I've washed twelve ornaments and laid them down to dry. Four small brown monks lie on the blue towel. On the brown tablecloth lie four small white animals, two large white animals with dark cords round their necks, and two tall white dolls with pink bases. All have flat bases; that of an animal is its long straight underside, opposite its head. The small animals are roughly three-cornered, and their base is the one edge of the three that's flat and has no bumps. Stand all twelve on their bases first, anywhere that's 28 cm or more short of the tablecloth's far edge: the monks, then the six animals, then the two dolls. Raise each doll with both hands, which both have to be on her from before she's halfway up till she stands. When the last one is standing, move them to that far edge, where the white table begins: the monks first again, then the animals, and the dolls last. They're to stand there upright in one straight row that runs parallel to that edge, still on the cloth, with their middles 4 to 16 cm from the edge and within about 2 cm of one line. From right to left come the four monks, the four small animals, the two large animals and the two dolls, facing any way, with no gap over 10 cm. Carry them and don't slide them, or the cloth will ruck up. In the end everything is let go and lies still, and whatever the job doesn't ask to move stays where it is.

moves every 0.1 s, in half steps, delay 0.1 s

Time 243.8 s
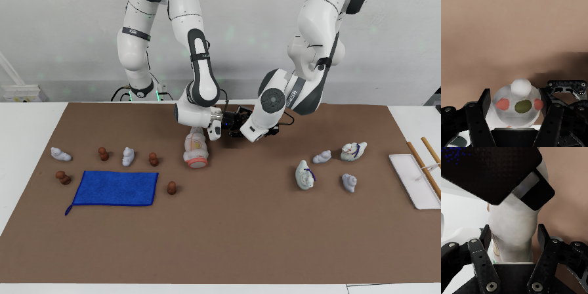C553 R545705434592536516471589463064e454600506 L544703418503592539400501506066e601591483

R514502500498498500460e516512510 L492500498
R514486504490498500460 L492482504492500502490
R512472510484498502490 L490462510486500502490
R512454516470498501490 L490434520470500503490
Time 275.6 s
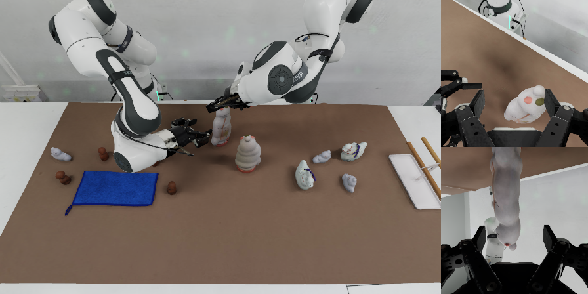C553 R490681411563535569426499567077e394604456 L502660419458573554578500562079e602593478

R402514518492518528500 L502502504
R392518518491524530500 L500502504
R414514517494520526500 L500500504
R414512515492524524500
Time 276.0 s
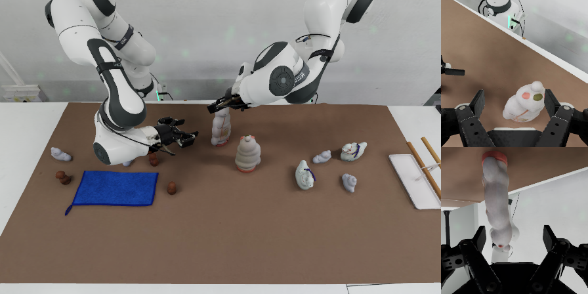C553 R477682410564543564432494573077e393598464 L503660419458573554578499562079e603593478

R414510513492528524500
R410510510492532524500
R400510510490536526500
R394508510490538526500
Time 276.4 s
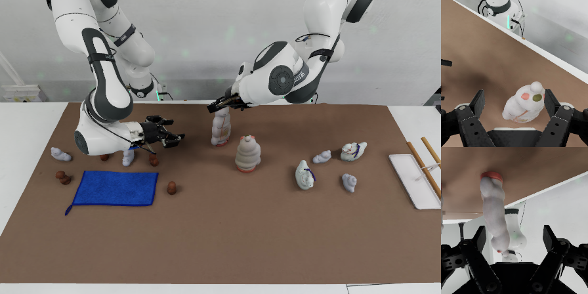C553 R466684409567550555441489580077e394593473 L503660420458573554578499562079e603593478

R402506512490536524500
R402506514490538524494
R402506512490540524494
R410506514490536522495
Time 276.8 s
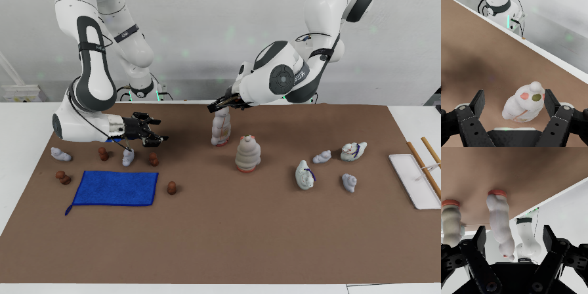C553 R452684407570557542457486589074e398588483 L503660420458573554578499562079e603593478

R406504512490538520500
R404502512490540520500
R412502513490536518500
R408502512490538518496
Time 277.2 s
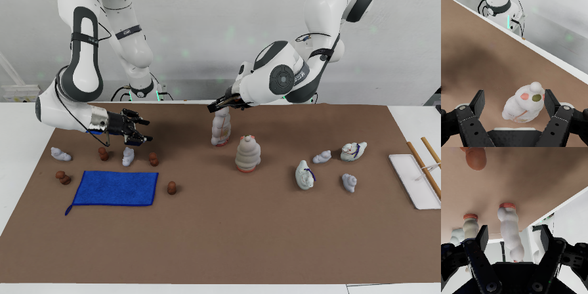C553 R439685406571564529474486596071e403585491 L503660420458573554578499562079e603593478

R404502510490542518500
R412502511492540516500e551492569
R410502512492542516500e547494567
R410500510492542514500
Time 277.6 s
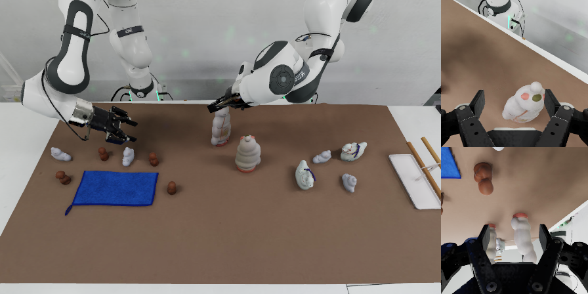C553 R426685404571569514491489599067e407584497 L503660420458573554578499562079e603593478

R422500511492540512500
R422502511492540512500
R418504511492542510500
R418506511494540510500
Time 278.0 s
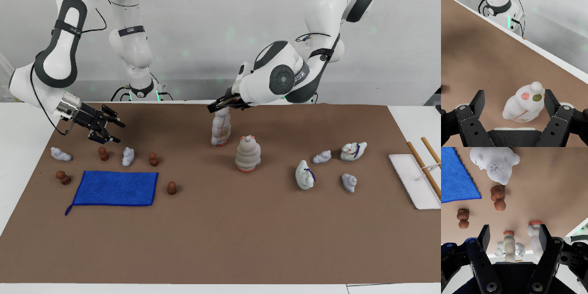C553 R413686403569573500509492599067e409583501 L503660420458573554578499562079e603593478

R412512513494542508495
R410518510492542508495
R412520511492540506495
R436514515494530504500
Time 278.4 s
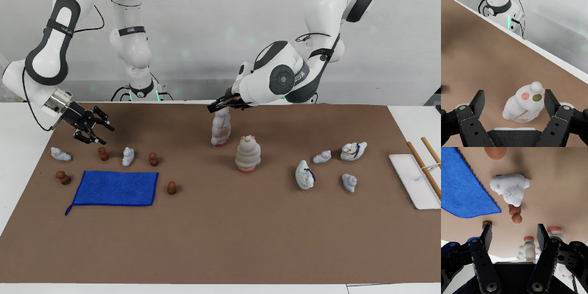C553 R400690401565574485528495596063e409583502 L503660420458573554578499562079e603593478

R446512515494526504500
R454512511494522504500
R456514511492522504500
R460512511494520502500
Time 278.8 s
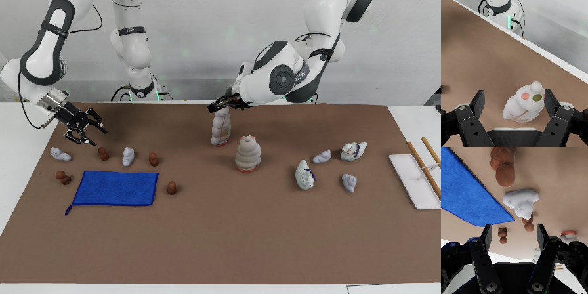C553 R392692401562575477539496592062e408583503 L503660420458573554578500562079e603593478

R464512511494516502500
R468508511494514502500
R472508510494512502500
R474508510494510502500
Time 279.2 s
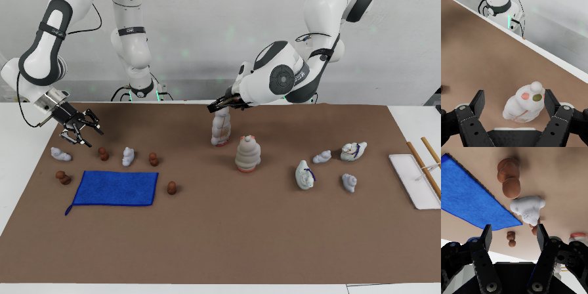C553 R387694401560575472545497589062e408583503 L503660420458573554578500562079e603593478

R474510510494510502500
R474510510494510500500
R478508510494508500500
R482506510494506500500
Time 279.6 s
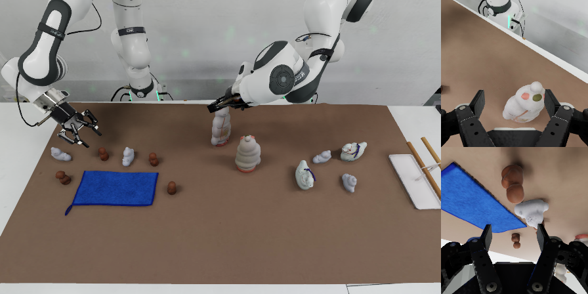C553 R385695401558575470548498588062e408583503 L503660420458573554578500562079e603593478

R486504510494504500500
R488504510494504500500
R490502510494504500500
R492502510
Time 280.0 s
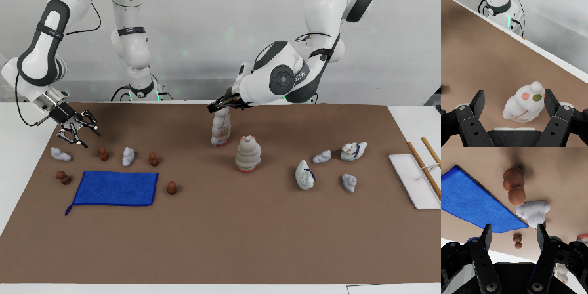C553 R384696401558575468549498587062e407583502 L503660420458573554578500562079e603593478

R494500508
R498498504
R502496502
R502494502
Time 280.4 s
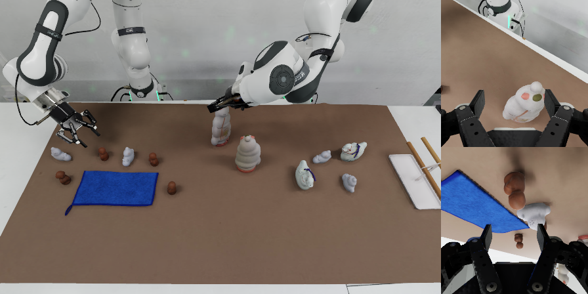C553 R383697402558574466550500586062e407583502 L503660420458573554578500562079e603593478

R502494502
R502494502
R502496502
R504496504
R504498502
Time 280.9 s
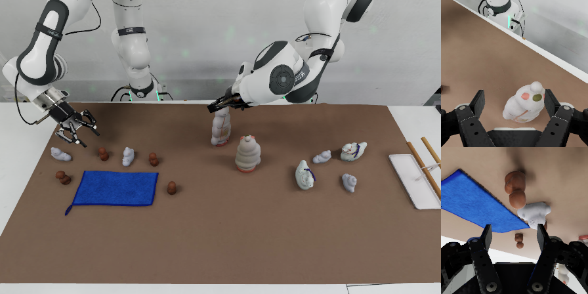C553 R383696402558574466550500586062e408583503 L503660420458573554578500562079e603593478

hold
hold
hold
hold
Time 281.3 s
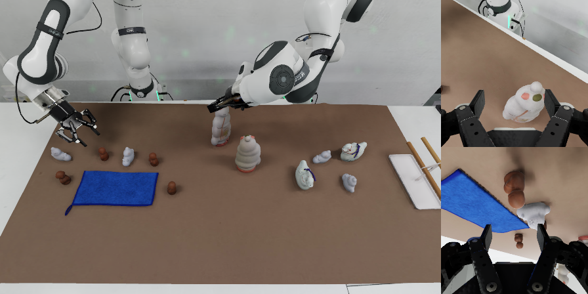C553 R383696402558574466551501586062e408583503 L503660420458573554578500562079e603593478

hold
R506530496 L500482500
R510558494 L502462500500498498500
R512586492502498500500 L522446492500486488500
R514604488 L546434489502476478500
R510584484502494496500 L546446493502478478500
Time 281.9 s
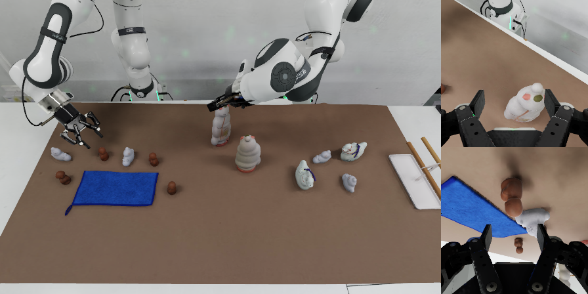C553 R384702403556575466551501586062e407583502 L503657419457573553577499564079e603593479

R508574480500494496500 L560454491502472472500
R508566478498496496500 L570462489503466466500
R508556474 L580470485505458462500
R512552474 L590476486503456458500
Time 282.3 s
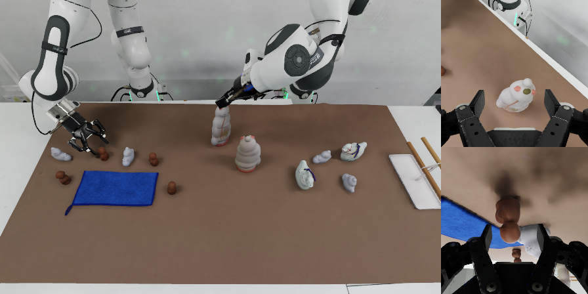C553 R386711402557575467550500586062e402584497 L509650416457576548566490574079e604590484

R512544476 L596482486501454458500
R510538476 L598486488501454458500
R504528480 L598488490501452458500
R500520480 L598490490501450460500
